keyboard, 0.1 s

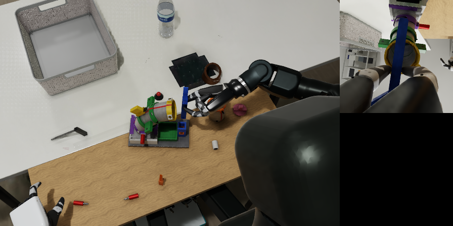R 41 916 525, -90 42 11, -6 13 -99, 13, tips -22 58 215, -15 89 209, -21 60 145, -42 70 137, -64 81 133. L -339 995 289, 22 44 87, -76 -49 44, 67, tips 22 72 187, 15 156 183, 26 99 132, 45 106 120, 66 117 112. Camera 1107, 0 88 48, 100 0 0

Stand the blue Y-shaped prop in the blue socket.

R> a1 f1 x13 L> z6
